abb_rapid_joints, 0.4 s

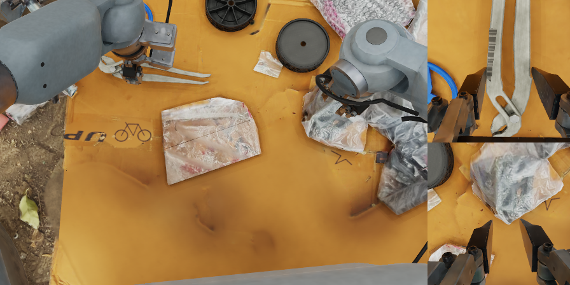R joints -24 40 -43 101 147 15 71, 351 -216 142, 0 0 -100, -82 -57 0, 29. L joints 2 -67 78 -57 -10 22 47, 486 141 42, 0 -1 -100, -97 24 -1, 46. Camera 120 28 1193, 17 -2 -99, -10 -99 0
T_ROB_R: MoveAbsJ [-24.4,39.7,-42.9,100.8,146.9,15.3,71.3], vmax, fine, tool0;
T_ROB_R: g_MoveTo 28.7;
T_ROB_L: MoveAbsJ [1.8,-67.2,78.4,-56.6,-9.8,21.7,46.9], vmax, fine, tool0;
T_ROB_L: g_MoveTo 46.4;

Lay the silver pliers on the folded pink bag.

T_ROB_R: g_MoveTo 30.2;
T_ROB_L: MoveAbsJ [1.8,-65.5,77.0,-62.3,-11.6,28.5,45.8], vmax, fine, tool0;
T_ROB_L: g_MoveTo 19.7;
